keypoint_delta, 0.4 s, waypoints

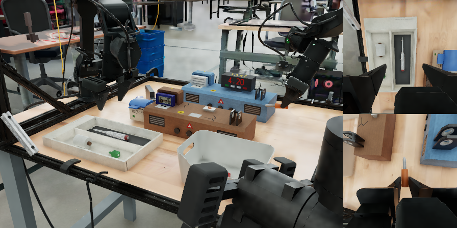R 333 336 883, -42 91 -1, 37 18 91, 14. L -173 311 845, -16 98 8, 49 0 87, 79. Camera 426, 0 38 92, 100 1 0

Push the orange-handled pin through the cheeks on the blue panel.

R526498535483490526476487498 L500500500502500504498500496
